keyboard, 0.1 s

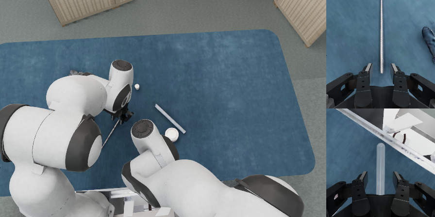R -7 1090 155, 14 97 -18, -80 0 -60, 46. L -186 1128 357, -17 94 -30, -88 0 48, 34. Camera 1162, 1 94 34, 100 -1 0

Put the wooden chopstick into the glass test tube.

L> f3
